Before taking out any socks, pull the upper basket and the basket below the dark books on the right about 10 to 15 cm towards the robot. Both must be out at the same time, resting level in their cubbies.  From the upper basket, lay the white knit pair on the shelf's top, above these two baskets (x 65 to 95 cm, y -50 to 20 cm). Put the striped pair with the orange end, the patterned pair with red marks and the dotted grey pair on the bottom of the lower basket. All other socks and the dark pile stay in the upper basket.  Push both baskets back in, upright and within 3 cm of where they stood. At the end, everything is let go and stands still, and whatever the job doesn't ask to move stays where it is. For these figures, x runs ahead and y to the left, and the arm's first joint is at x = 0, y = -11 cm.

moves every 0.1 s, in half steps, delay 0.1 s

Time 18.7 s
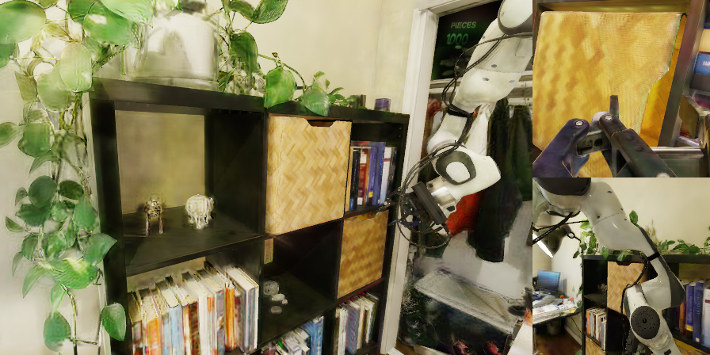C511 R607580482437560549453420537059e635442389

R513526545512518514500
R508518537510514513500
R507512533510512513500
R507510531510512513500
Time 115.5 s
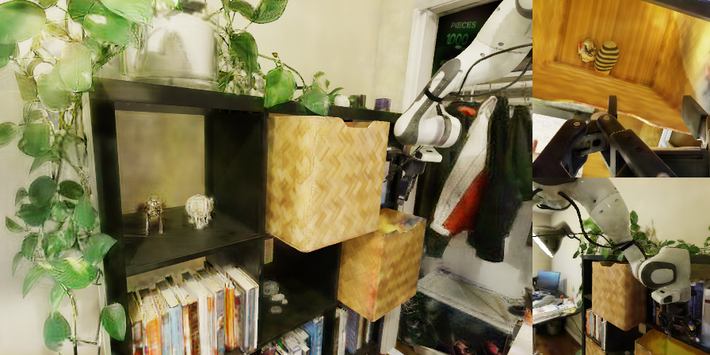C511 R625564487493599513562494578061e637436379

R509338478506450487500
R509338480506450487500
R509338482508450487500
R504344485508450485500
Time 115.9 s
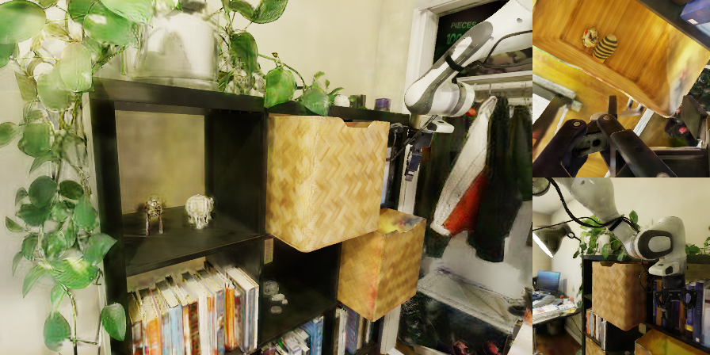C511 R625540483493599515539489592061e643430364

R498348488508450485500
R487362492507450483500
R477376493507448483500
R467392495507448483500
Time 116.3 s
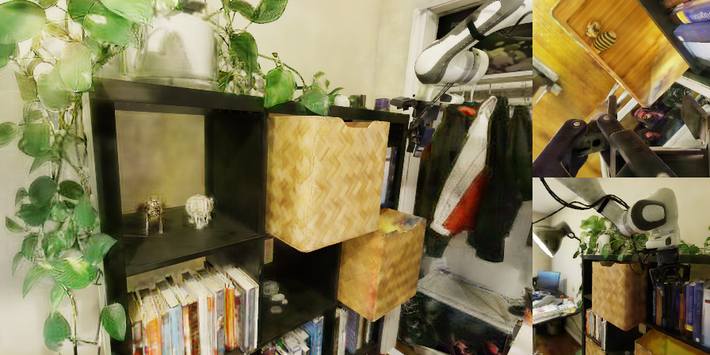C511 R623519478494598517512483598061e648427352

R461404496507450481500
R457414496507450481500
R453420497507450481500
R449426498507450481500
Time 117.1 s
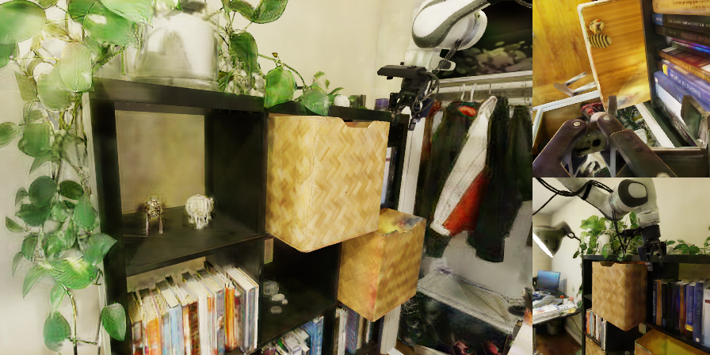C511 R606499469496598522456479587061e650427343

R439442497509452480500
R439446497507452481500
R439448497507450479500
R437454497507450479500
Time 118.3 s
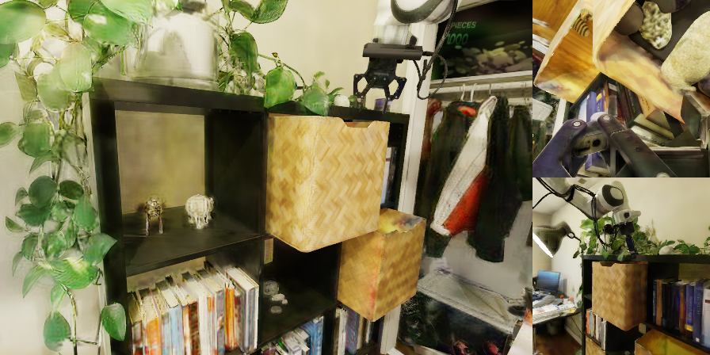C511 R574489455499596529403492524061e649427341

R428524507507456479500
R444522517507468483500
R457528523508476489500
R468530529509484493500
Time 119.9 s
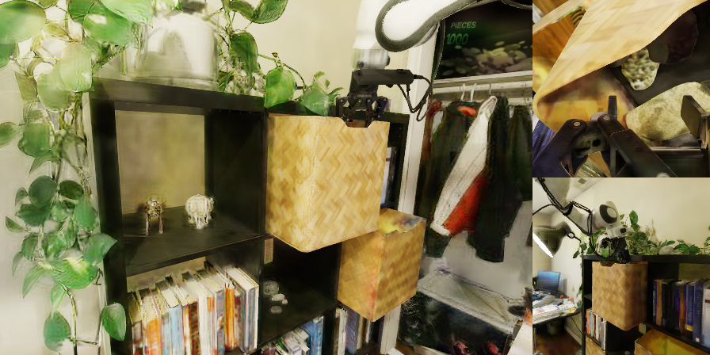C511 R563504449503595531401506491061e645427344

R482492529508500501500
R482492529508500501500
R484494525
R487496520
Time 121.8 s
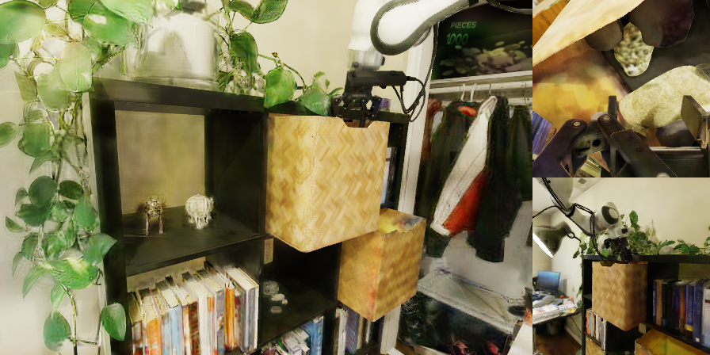C511 R560504454502594535401506491061e643427347

R505580505498498498500
R499572508
R498566510
R498556512
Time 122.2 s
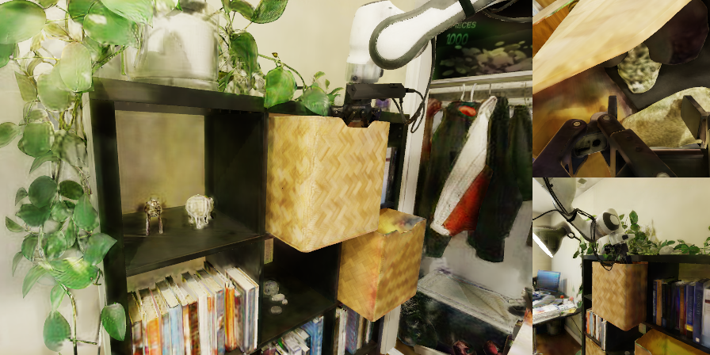C511 R561513453504594533401508490061e642427349

R498550510
R498544510
R500536510
R500530510
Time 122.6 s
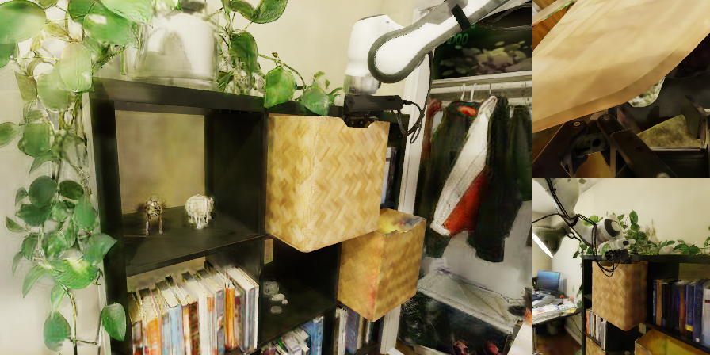C511 R561519454505595532401508490061e640427351

R500528510503500506500
R500528510
R500528510
R500526510
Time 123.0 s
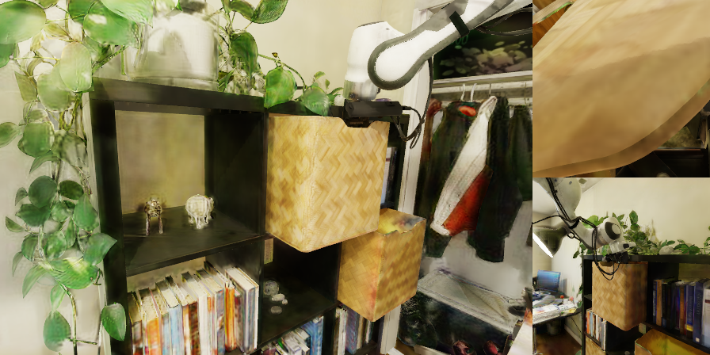C511 R561523454504595532401508490061e640427351

R500520510
R499514508
R499510508
R499508506
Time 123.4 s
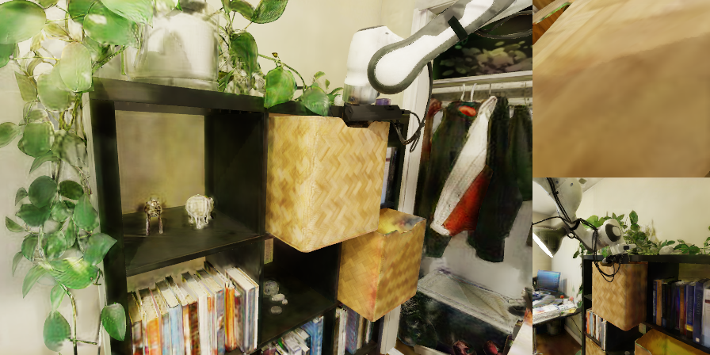C511 R561524455504594533401507490061e639427352

R501508506
R501506504
hold
hold
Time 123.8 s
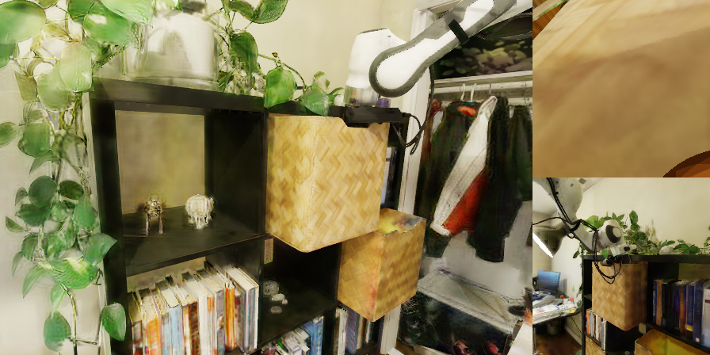C511 R562525456502594533401506490061e639427352

hold
hold
R500500498500500500460
R500500498500500500460
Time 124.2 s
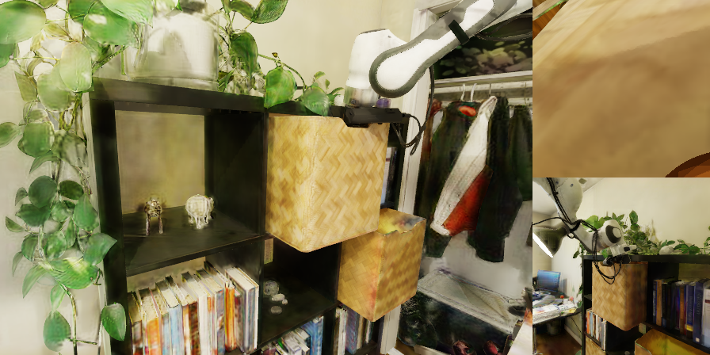C511 R562526456502594534401506490061e639427352

R500500498500500500460
R498498498500500500460
R500498500500500500460
R500498500500500500460
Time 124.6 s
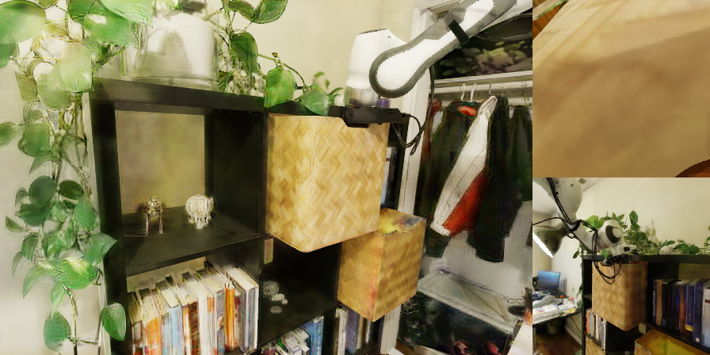C511 R561526456502594534401506490041e639427352

R500498500500500500460
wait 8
R497452494
R496406488
R496364484
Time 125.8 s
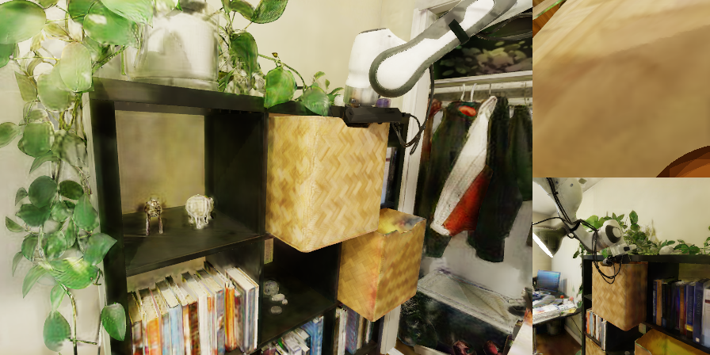C511 R561524456502594534401506490041e640427351

R499340480
R499334478
R499338480494496499490
R497392482492496499490
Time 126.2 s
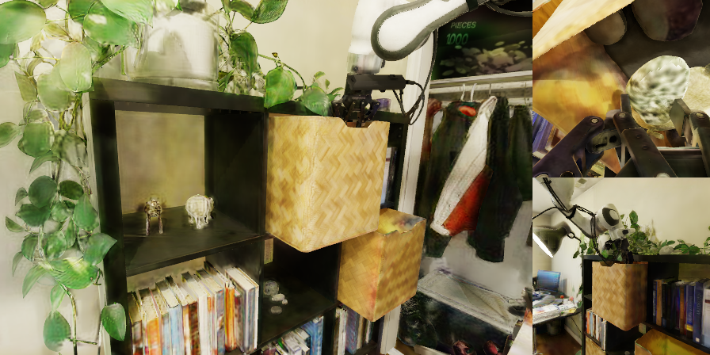C511 R561501456503593537400506493041e643427347

R496442484490494498490
R494484485490494498490
R494502485490494498490
R492506487490496498490
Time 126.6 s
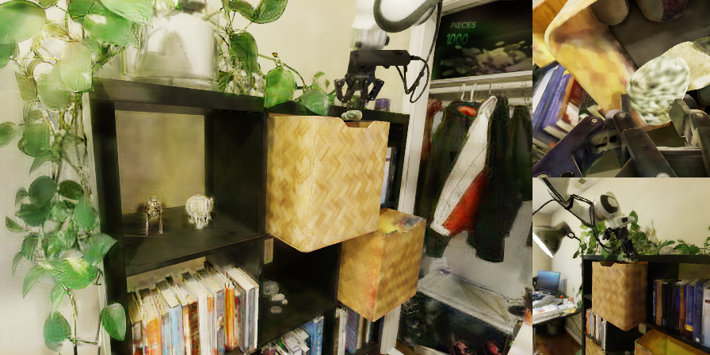C511 R562490455503592538400506492041e645427345

R492504487490496498490
R493502491492496499490
R493498497494496501490
hold
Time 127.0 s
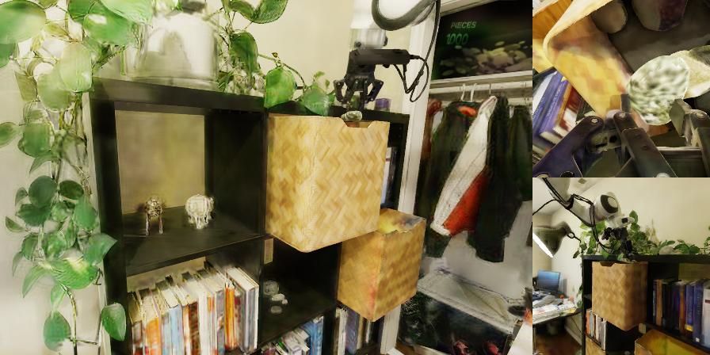C511 R561491454503594535401506491041e644427345

hold
hold
hold
hold
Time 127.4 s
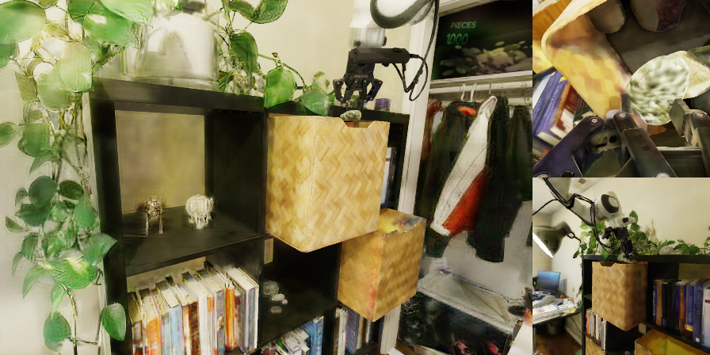C511 R560491454502594534401506490041e644427346

hold
hold
R519496505499516504490
R536492513498532510490
R551488519498548514490
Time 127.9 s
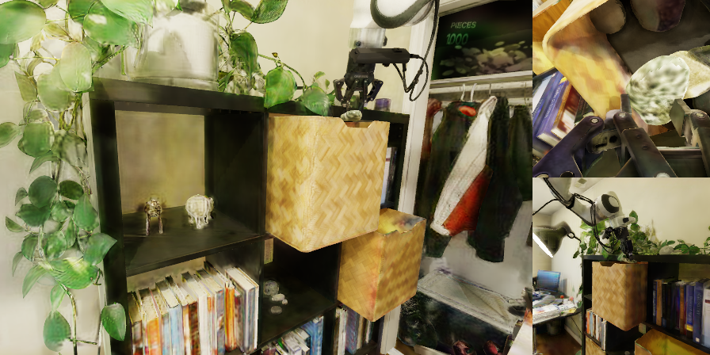C511 R561491454502594533400505492041e644427346

R560484521499554518490
R562482519499558518490
R563482517497558519490
R563482517497558519490
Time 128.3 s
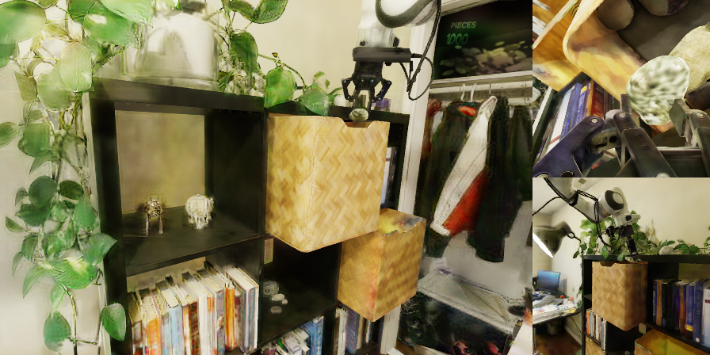C511 R569490458502595530401497517041e645427346

R563484517497560519490
R565486516499560518490
R565488516499560518490
R567492516497560519490
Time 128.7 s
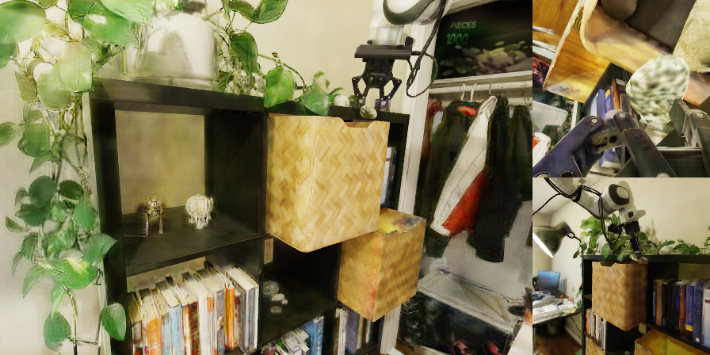C511 R577488462502596528409490540041e646427346

R567496516497560519490
R569500518497560519490
R570504520497560519490
R572510519496560517490
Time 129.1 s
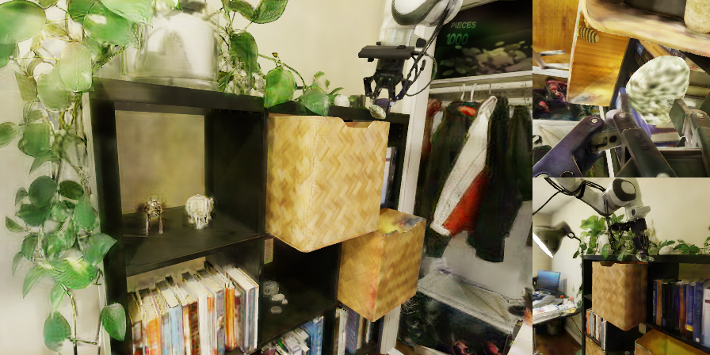C511 R588487466500597525427483566041e648427345

R574516519496560517490
R574526519496560517490
R576536521496560515490
R577546525496560515490
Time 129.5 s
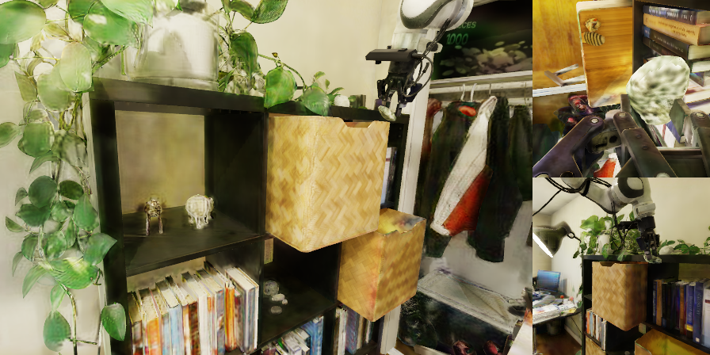C511 R597488470499597523447480582041e648427345

R577554529496560515490
R554544524500546512490
R551548527502544512490
R553554528502548512490
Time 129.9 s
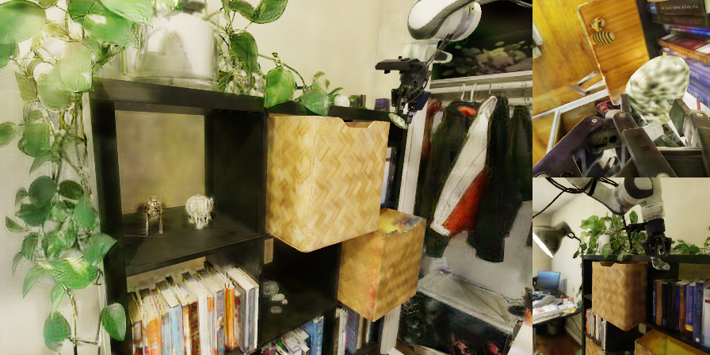C511 R610495474499598518473482595041e648427347

R542546524501540510490
R546556525501542510490
R549564527502546512490
R540556522501540510490
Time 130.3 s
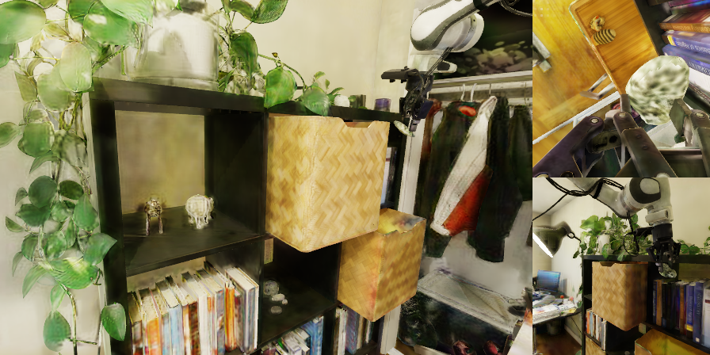C511 R617501477498599516492483598041e648427350

R540568522501542510490
R536576523501544510490
R532574522501542508490
R527582520501540508490
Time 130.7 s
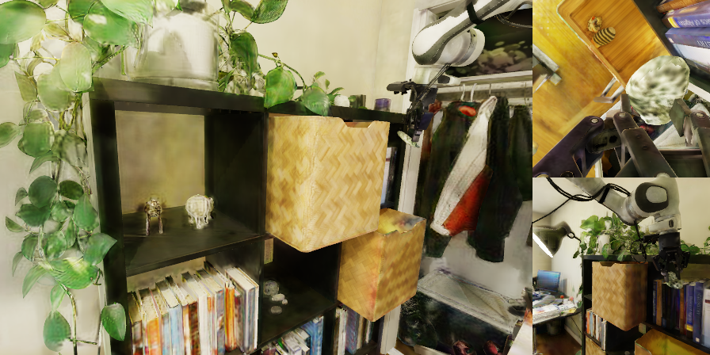C511 R623510480497599515511486598041e647427353

R523590519501540508490
R521596517501542508490
R516574512501532506490
R510576511503530506490
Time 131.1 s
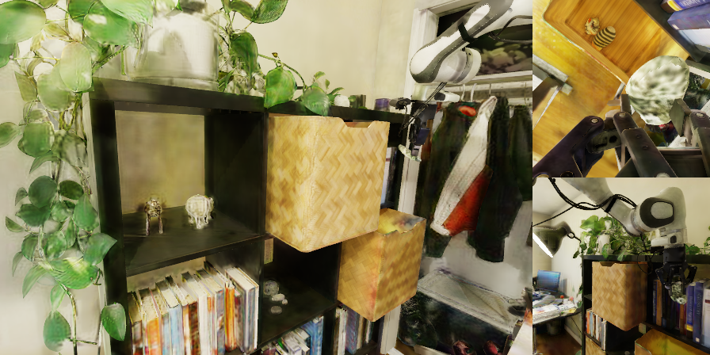C511 R626522482496599513528489595041e645428359

R506580511503530506490
R503592510503534506490
R505580507503528506490
R505584507503528506490
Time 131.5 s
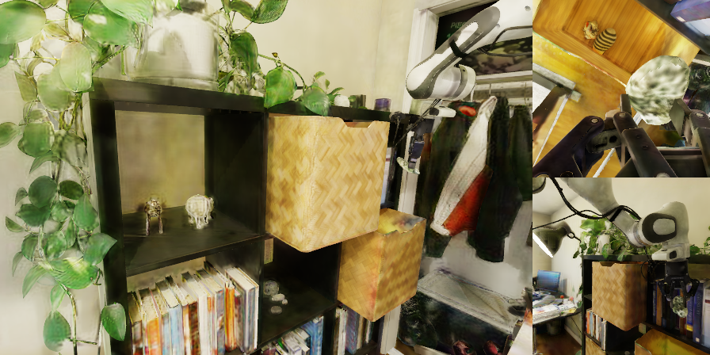C511 R626534484496599512540491591041e643430364

R503586508503530506490
R503594508501532506490
R505578505503528504490
R505582507503528504490
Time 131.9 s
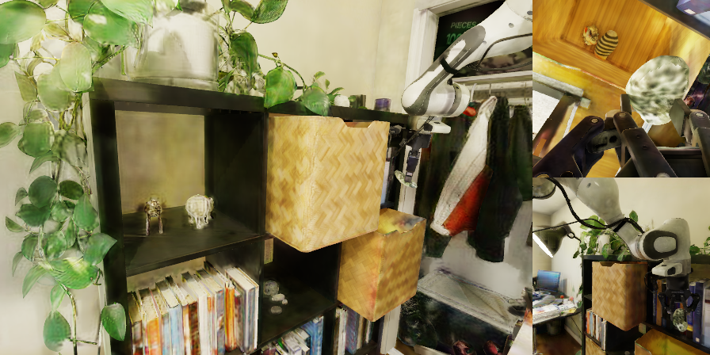C511 R626546485495599511550493586040e641432370

R505584507503530504490
R503592508501532506490
R505578505503528504490
R505582507503528504490
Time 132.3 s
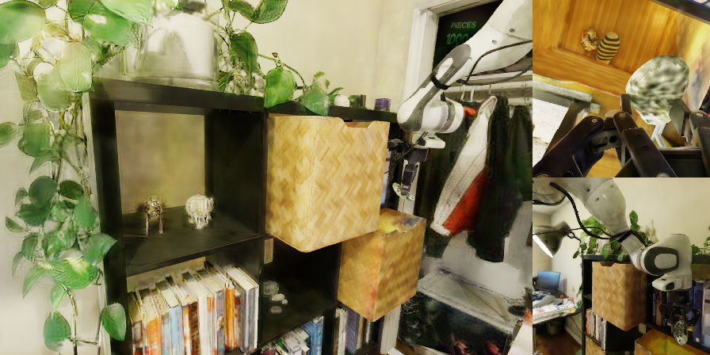C511 R626559486495599510560495580040e638435377

R503584508503530504490
R501592508501532506490
R501576508503526504490
R500578510503526504490
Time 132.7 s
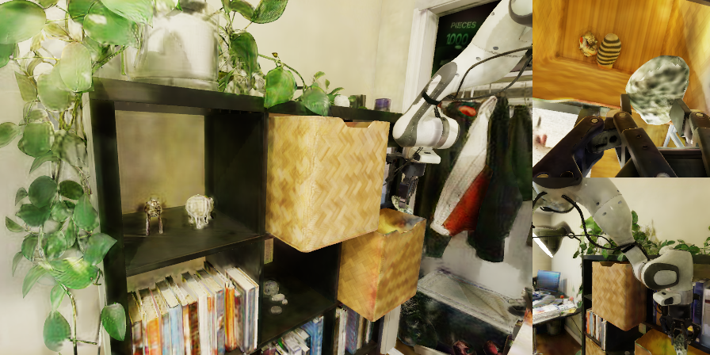C511 R626571486494599509569498572040e635439384

R498582514503530506490
R498590516501532506490
R500576516501528504490
R501580518503520504490
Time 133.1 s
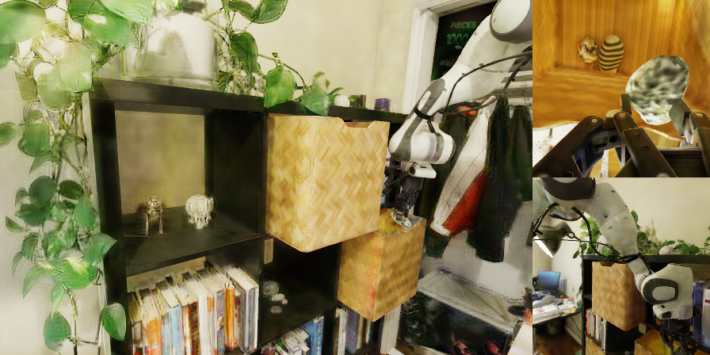C511 R626583487494599508577500564040e633444391

R497582519504514501490
R496590517504510501490
R496570515504506501490
R494574517507506503490
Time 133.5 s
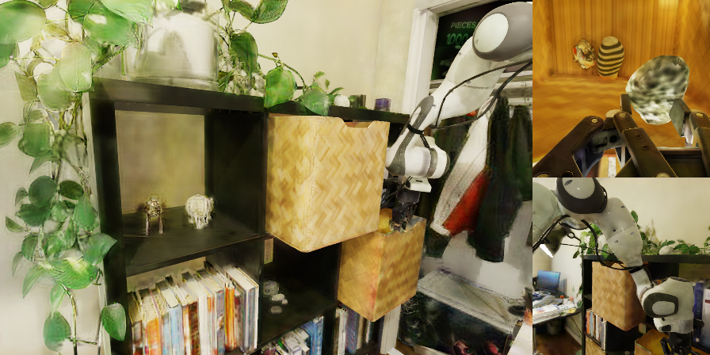C511 R626595487494600507580500560040e631451398

R493578521507506505490
R493570521507504505490
R493578519509504505490
R493582519509502505490
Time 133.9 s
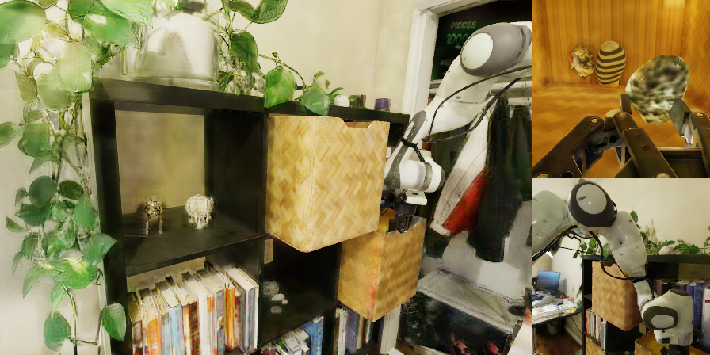C511 R625605488493599508581501559040e630457404

R494584513509502505490
R499584508507500503490
R507576503504500499490
R512570498499500496490
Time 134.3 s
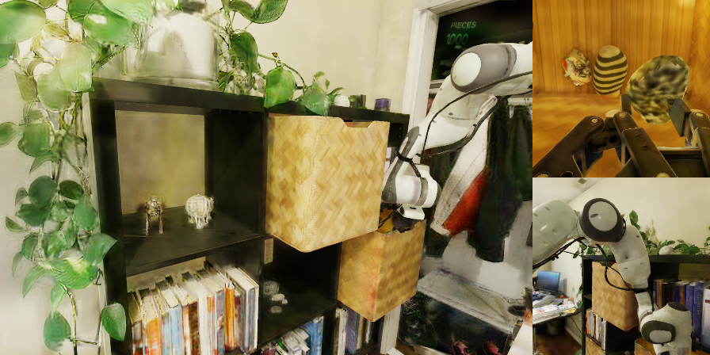C511 R624619489493599509581500559040e630466411

R510560499495502493490
R512552500490502489490
R503540508486502490490
R492532513484504490490
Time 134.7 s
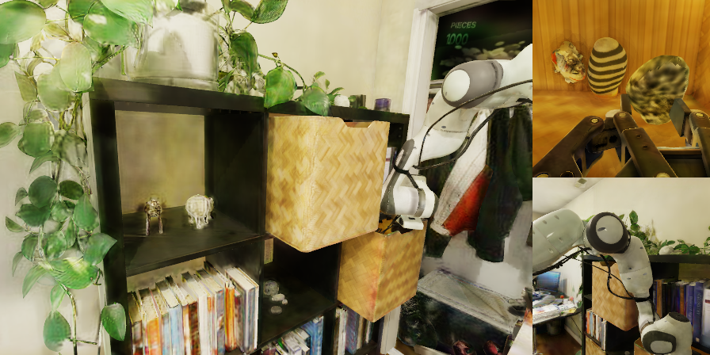C511 R626628488496600505580500560040e628474414

R480522525485508494490
R473518532486514498490
R471520533488518502490
R470524531488522504490
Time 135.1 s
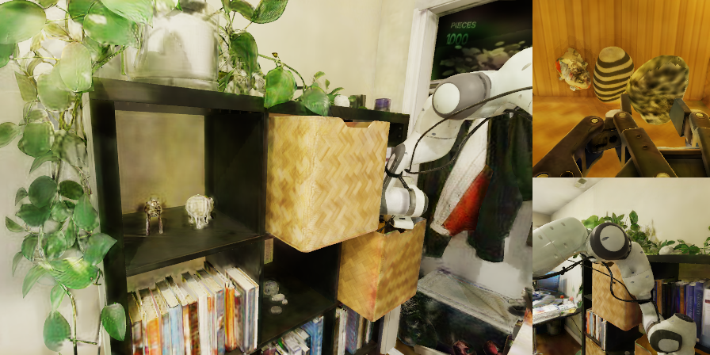C511 R621631491496600498581504558040e624479416

R477532522491524505490
R480540515489526510490
R491548505489524510490
R498554500489524510490
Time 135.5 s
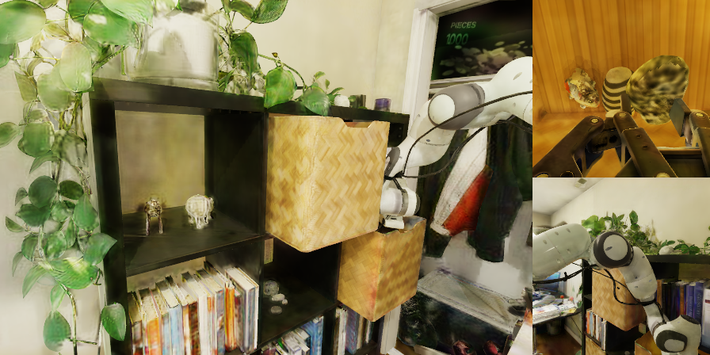C511 R617635494494600493586509551040e623485417

R517556495492522503490
R527552492494518499490
R527544492495514497490
R528534496495512495490
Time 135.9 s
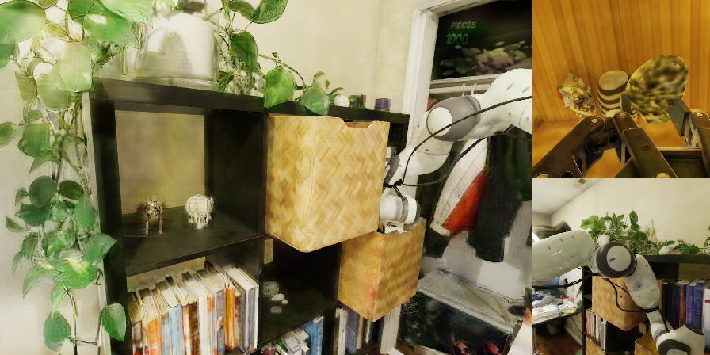C511 R619642493493599490589511545040e625491419

R528524498497510492490
R528518500497508490490e488520500
R526514498497508490490e484516498
R522512497499508490490
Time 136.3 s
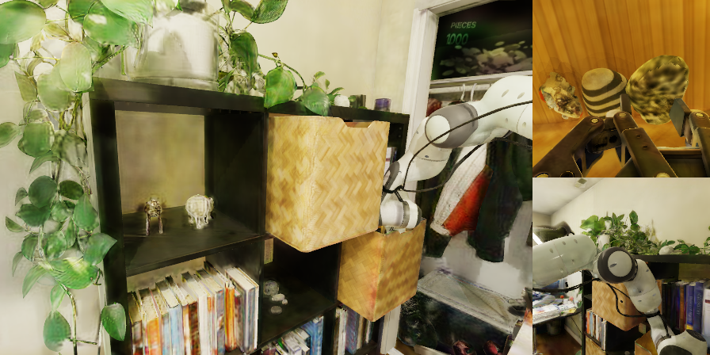C511 R623647492495599489590509543040e624496420

R516512496499508492490
R517512495499508492490
R517512495499508492490
R516508496499508494490
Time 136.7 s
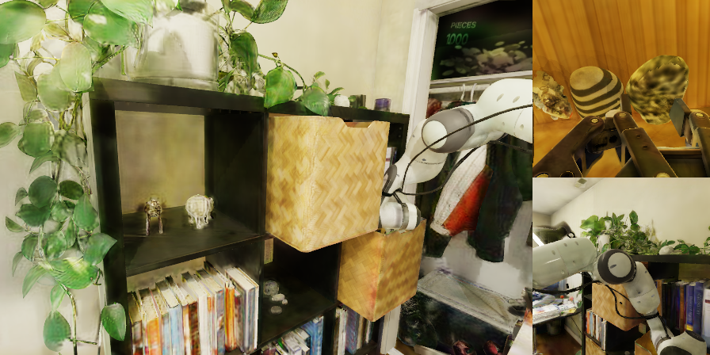C511 R625648492499599489590506543040e622498420

R512504496497508496490
R508502497498506498490
R508500497498506498490
R508500497500506498490e494502499
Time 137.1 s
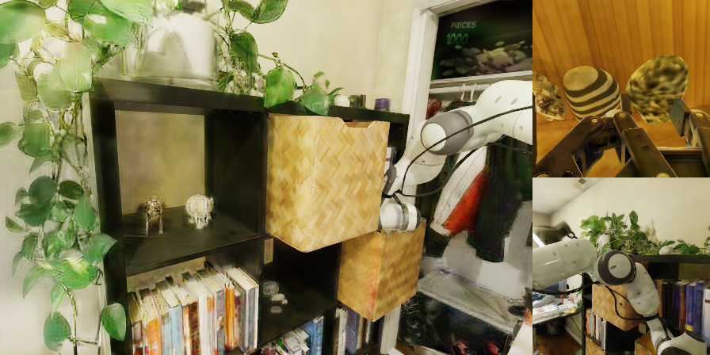C511 R626649492500599488590505543040e622499420

R507500495500506498490e494500499
R505502495500506498490
R501502494
R499500496
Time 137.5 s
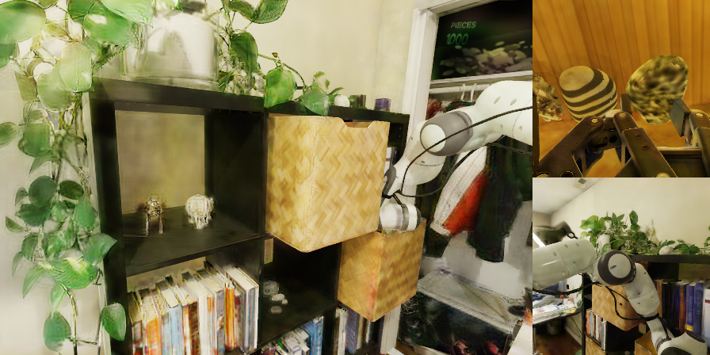C511 R627649492501599488591504542040e621499420

hold
hold
hold
hold
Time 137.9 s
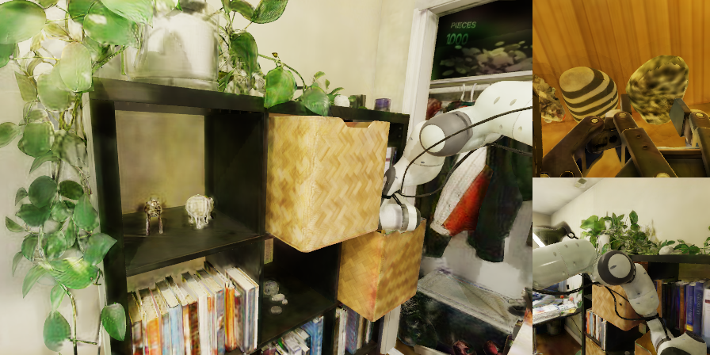C511 R627649492501599488591504540040e621499420

hold
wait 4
R502498498498500500522
R502498498500500500522
R500498498500500500522
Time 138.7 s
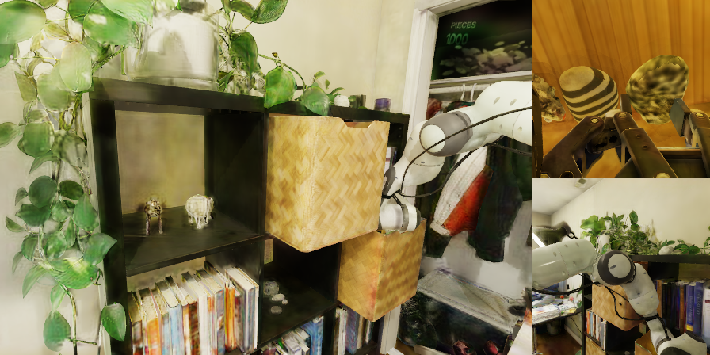C511 R627649492501599488591504540044e621499420

R500498498500500500515
R500498498500500500505
hold
hold
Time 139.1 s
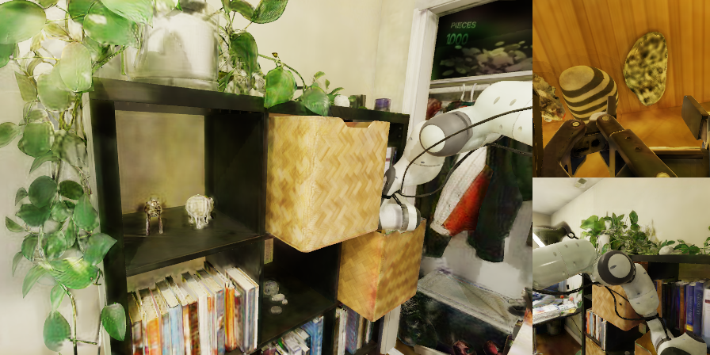C511 R627649492501599488591504540063e621499420

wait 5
R476482504501500510500
R454468505503500518500
R439452509505498521500
R435442512506494523500
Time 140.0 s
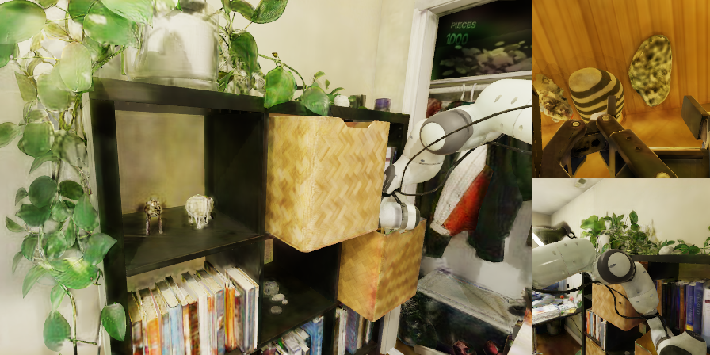C511 R624647492498599488592506539063e621497419

R453438513507490517500
R472440512508486511500
R495448505509482503500
R510454499510478497500
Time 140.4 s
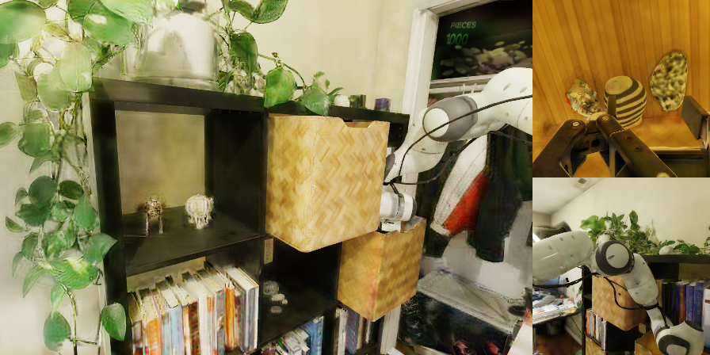C511 R617639494492599491590511543063e621490418

R526464488511476490500
R537470480512474486500
R544478473514474488500
R548482468515476490500
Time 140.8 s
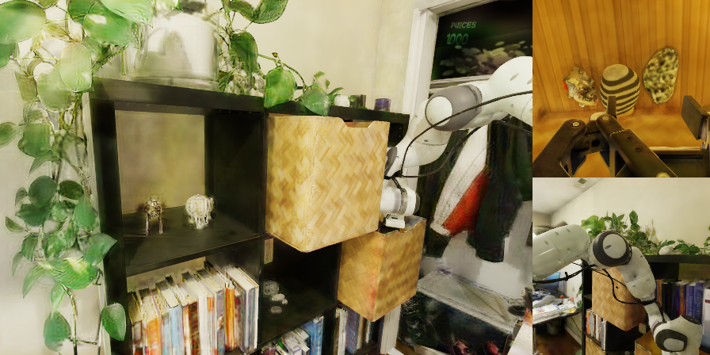C511 R619633493495600494586507550063e620484416

R542480469515480494500
R535476475518484497500
R516464487519488505500
R500454498522492511500
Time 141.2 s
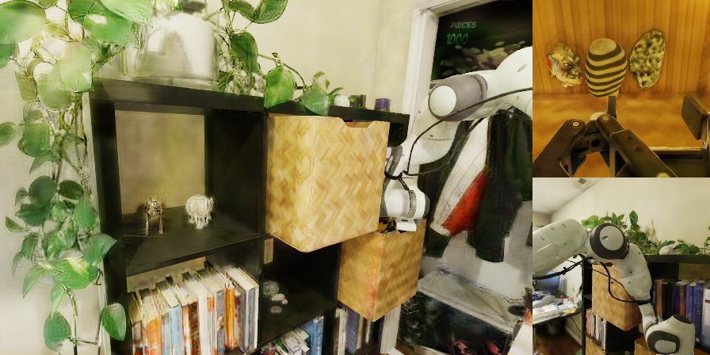C511 R626632488499600501583500556063e621478414

R492440511520494515500
R487430518518496513500
R489420520512498510500
R491416520507498509500
